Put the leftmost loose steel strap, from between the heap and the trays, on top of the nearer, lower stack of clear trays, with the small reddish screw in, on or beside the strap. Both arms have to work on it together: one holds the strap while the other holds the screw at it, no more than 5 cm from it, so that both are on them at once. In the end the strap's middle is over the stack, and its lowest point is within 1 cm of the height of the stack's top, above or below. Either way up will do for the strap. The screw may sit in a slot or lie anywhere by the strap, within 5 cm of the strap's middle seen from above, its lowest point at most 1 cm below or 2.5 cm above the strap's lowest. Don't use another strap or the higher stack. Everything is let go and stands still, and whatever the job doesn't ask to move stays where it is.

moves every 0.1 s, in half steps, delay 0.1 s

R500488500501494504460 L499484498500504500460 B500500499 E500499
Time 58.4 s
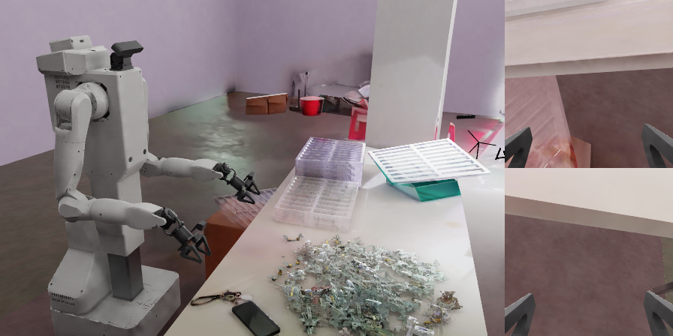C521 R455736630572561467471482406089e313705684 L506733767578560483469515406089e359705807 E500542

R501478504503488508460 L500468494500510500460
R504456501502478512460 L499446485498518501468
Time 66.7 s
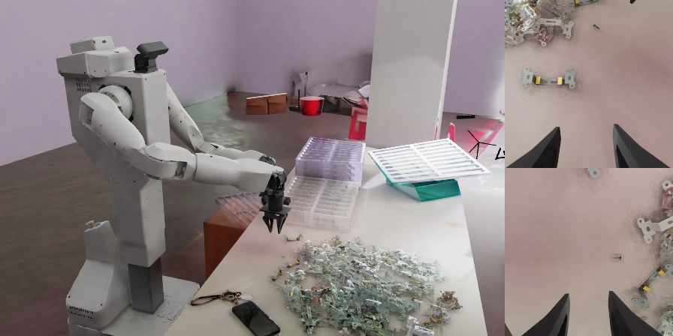C521 R522708631501600499589499455032e422629597 L524708672514569429402499480043e443686789 E500542

B518492500
B518492500
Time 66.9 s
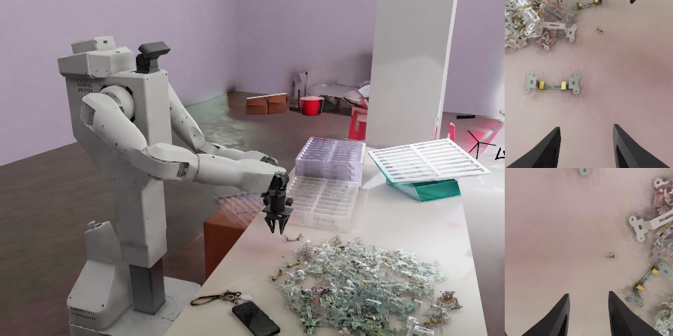C521 R524708630501600499589499455032e424629595 L526708671514569429402499480043e445686788 E500542

B519492500
B519492500
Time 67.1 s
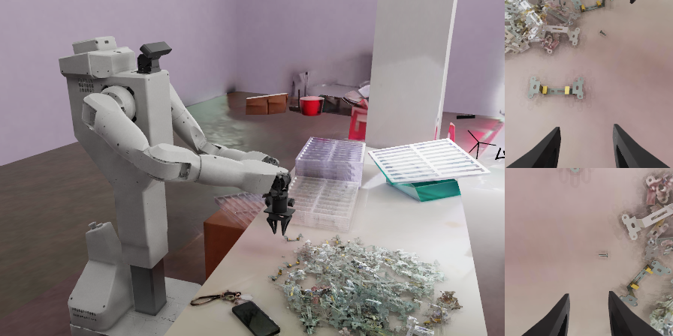C521 R526708628501600499589499455032e426629594 L528708669514569429402499480043e447686786 E500542

B519492500
B519492500
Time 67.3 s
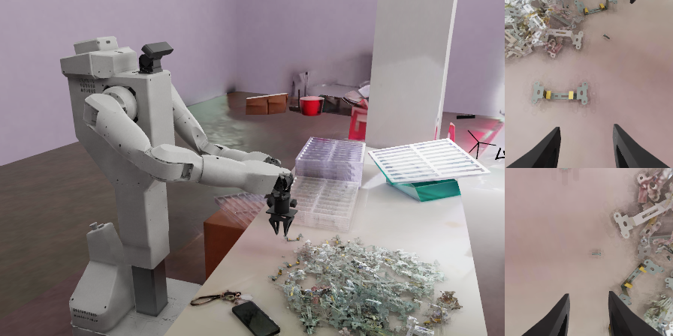C521 R528708626501600499589499455032e428629592 L530708667514569429402499480043e449686785 E500542

B514494500
B509496500
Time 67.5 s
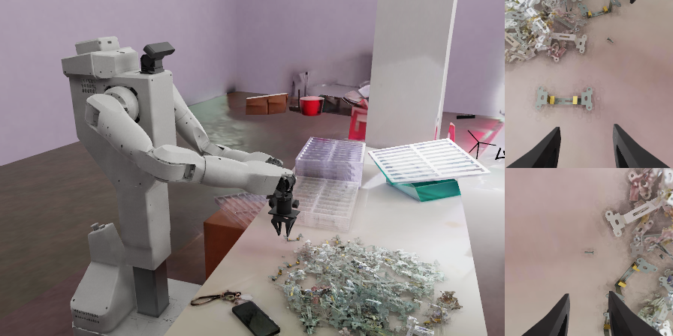C521 R530708625501600499589499455032e430629590 L532708666514569429402499480043e451686783 E500542

B505498500
hold
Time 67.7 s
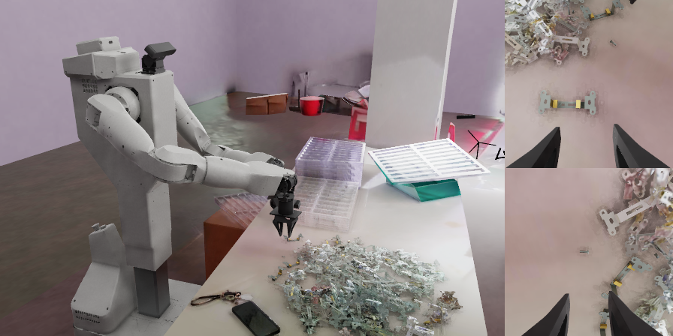C521 R531708624501600499589499455032e431629590 L533708665514569429402499480043e452686782 E500542

hold
hold
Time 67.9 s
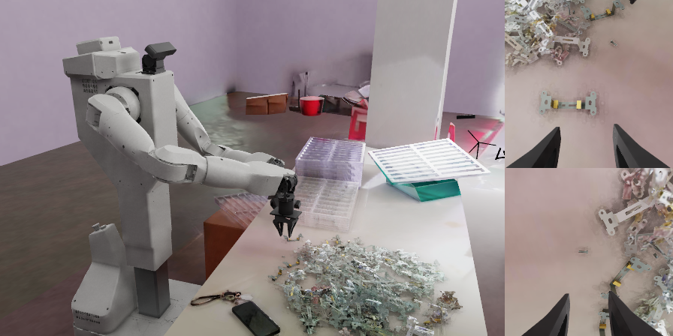C521 R531708624501600499589499455032e431629590 L533708665514569429402499480043e452686782 E500542

hold
R498520501
R494538502
R491556503
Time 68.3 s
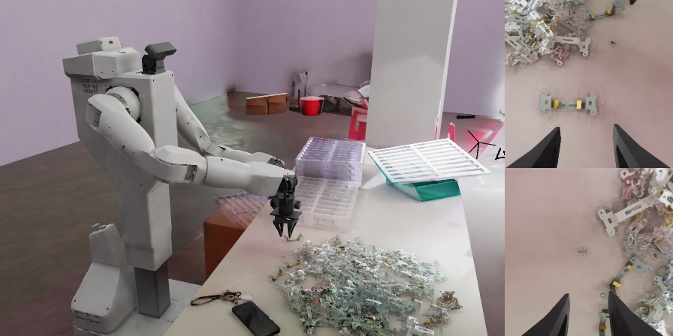C521 R531710623501600499589499455032e431630590 L533708665514569429402499480043e452686782 E500542

R489560506
R492552507e492544513
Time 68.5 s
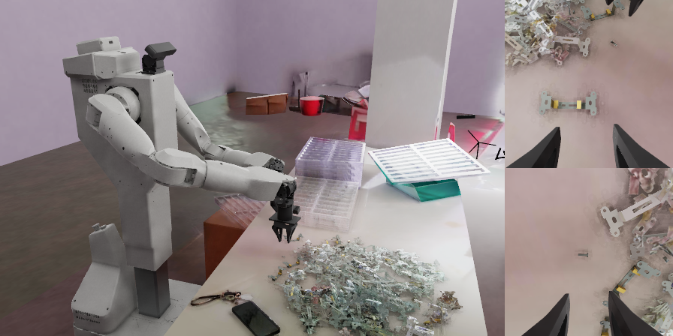C521 R530715623501600499589499454032e430633590 L533708665514569429402499480043e452686782 E500542

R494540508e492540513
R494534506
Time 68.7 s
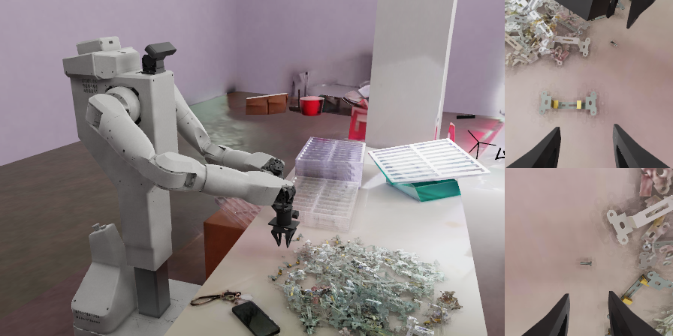C521 R529720623501600499589499454032e430636592 L533708665514569429402499480043e452686782 E500542

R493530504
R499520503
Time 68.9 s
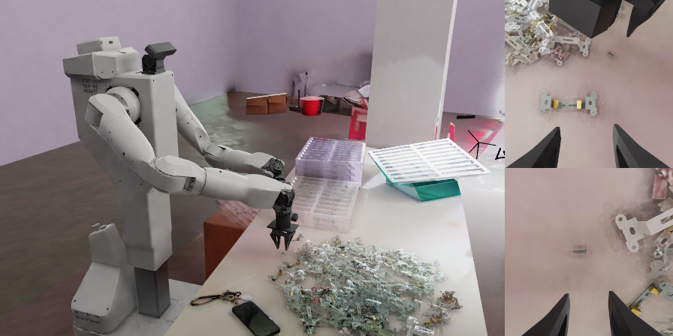C521 R528723624500600500589500454032e429639592 L533708665514569429402499480043e452686782 E500542

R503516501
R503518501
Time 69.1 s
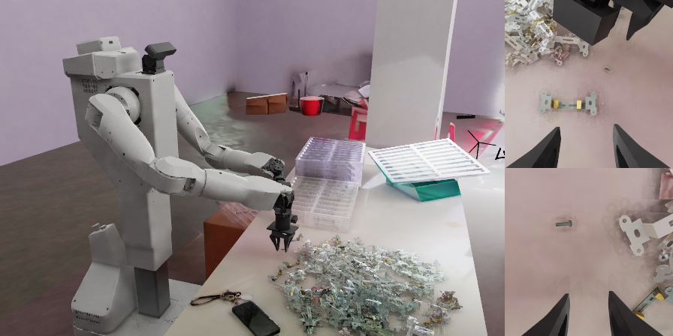C521 R528724624500600499589500454032e429640593 L533708665514569429402499480043e452686782 E500542

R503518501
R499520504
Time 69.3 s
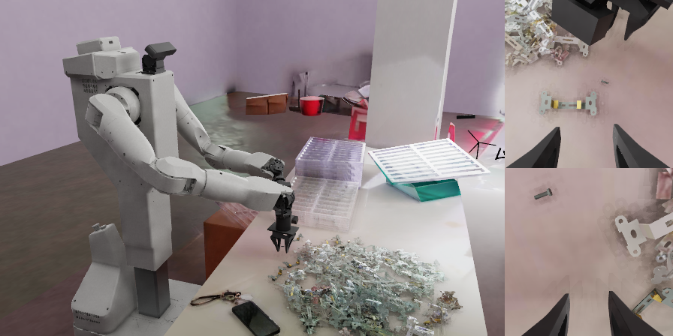C521 R529726624500600499589499454032e429640593 L533708665514569429402499480043e452686782 E500542

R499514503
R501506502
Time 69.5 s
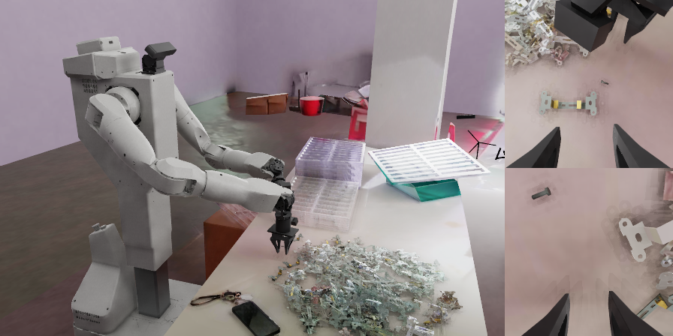C521 R528727624500600499589500454032e429641594 L533708665514569429402499480043e452686782 E500542

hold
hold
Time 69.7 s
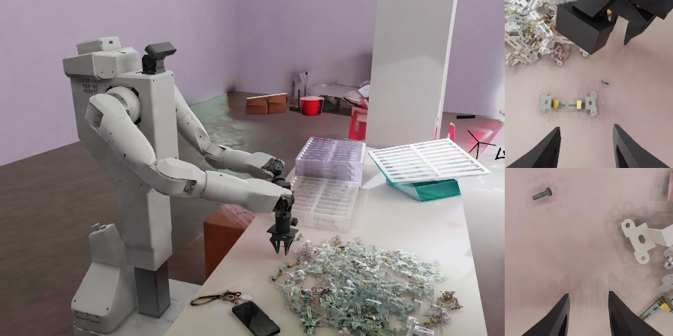C521 R528727624500600499589500454032e429641594 L533708665514569429402499480043e452686782 E500542

hold
L501516485
L503528472502502499500
L500536458
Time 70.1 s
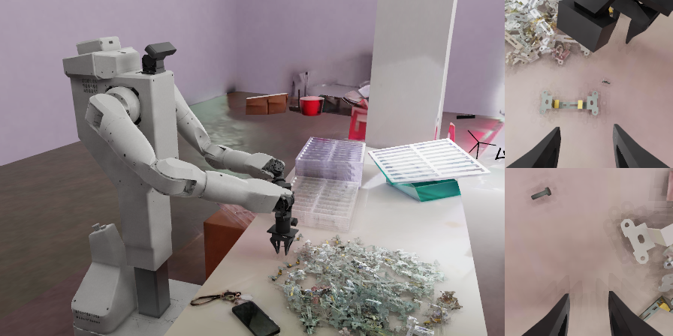C521 R528727624500600499589500454032e429641594 L534710664514569429402499479043e452686781 E500542

L501528453
L504522461
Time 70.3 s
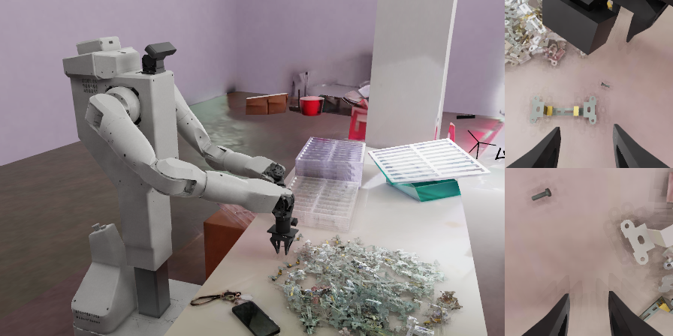C521 R528727624500600499589499455032e429641594 L533714660514570430402499480043e452687778 E500542

L505520471
L503516478499502498500
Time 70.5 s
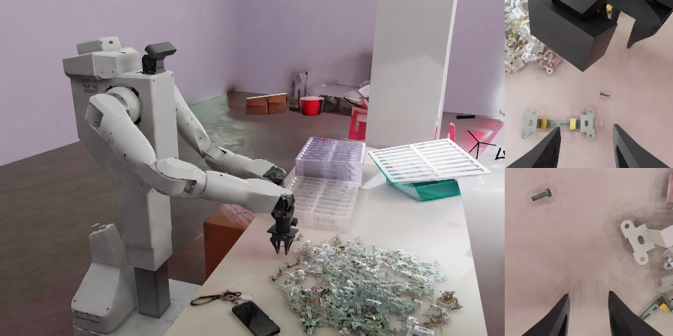C521 R528727624500600499589499455032e429641594 L533716657514570430402499480043e452687775 E500542

L503514484
L503514490
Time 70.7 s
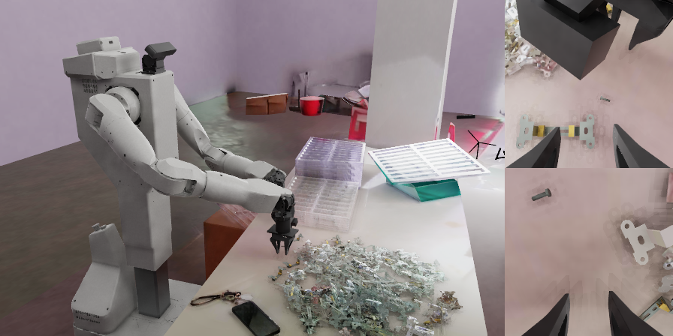C521 R528727624500600499589499455032e429641594 L534718655513569429402500481043e453687773 E500542

L502514493
L502516493
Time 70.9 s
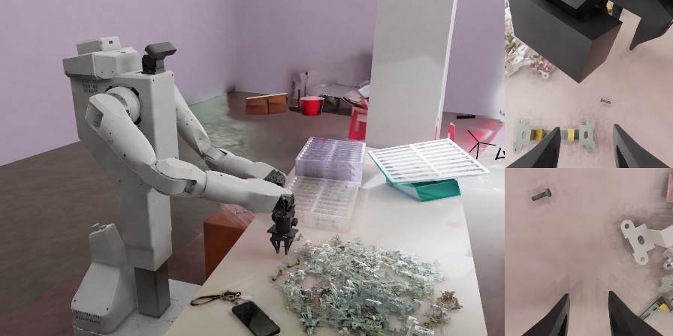C521 R528727624500600499589499455032e429641594 L534719654513569429402500481043e452687772 E500542

L499516492
L500516494
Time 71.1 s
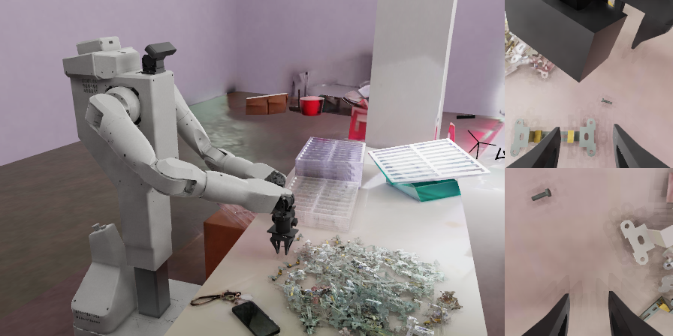C521 R528727624500600499589499455032e429641594 L534721654514569429402500481043e452687771 E500542

L501510496
L499504498
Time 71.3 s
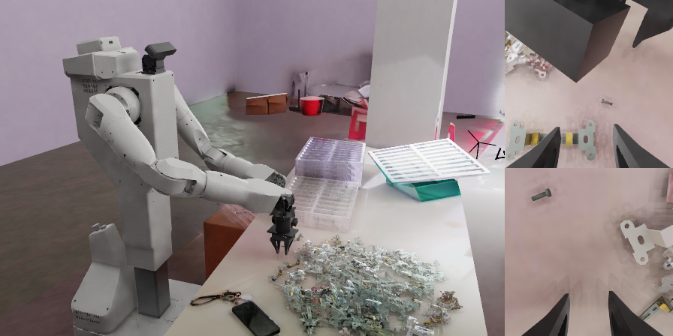C521 R528727624500600499589499455032e429641594 L534722653513569429402500481043e452687771 E500542

hold
hold
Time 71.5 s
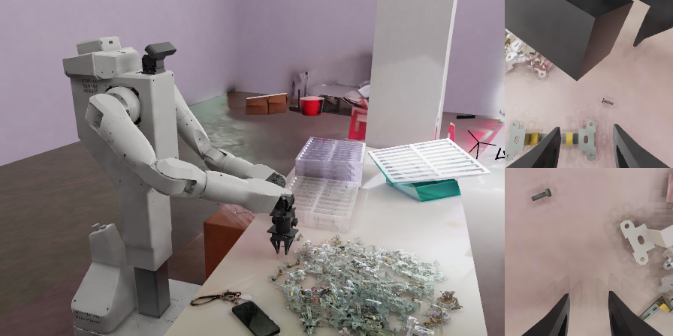C521 R528727624500600499589499455032e429641594 L534722653513569429402500481043e452687771 E500542

hold
L501512497
L501520496
L500524494
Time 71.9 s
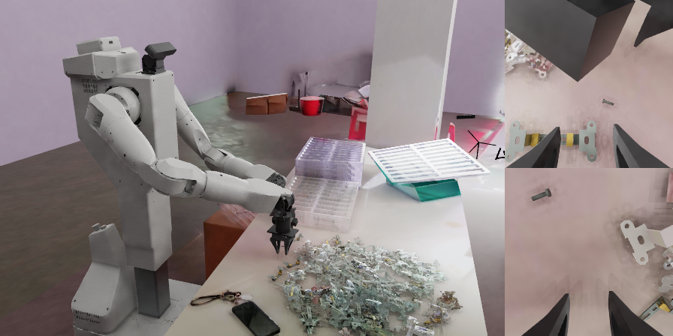C521 R528727624500600499589499455032e429641594 L534723653514569429402500481043e452688771 E500542

L498526494
L499516496
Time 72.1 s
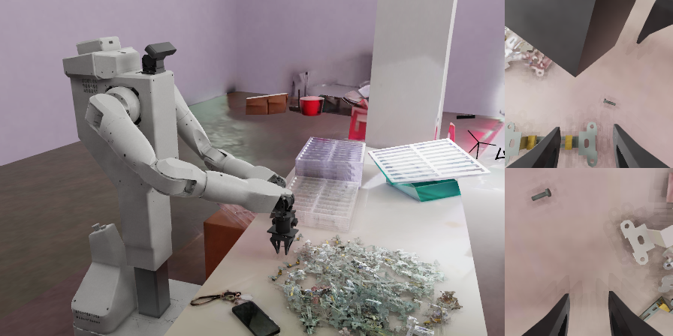C521 R528727624500600499589499455032e429641594 L534725653514569429402500481043e452688770 E500542

L499508498
L500502500500500500466
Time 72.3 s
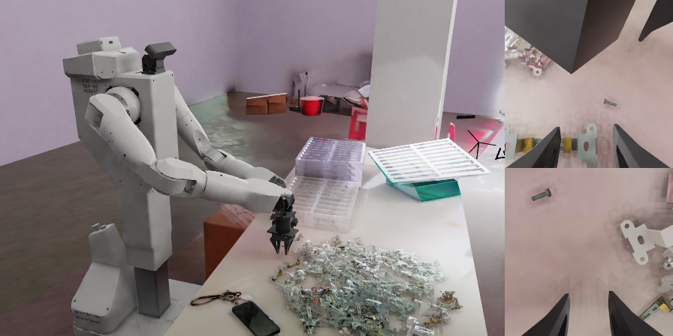C521 R528727624500600499589499455032e429641594 L534726652514569429402500481043e452688769 E500542

L500502500500500500466
L500504500500500500480
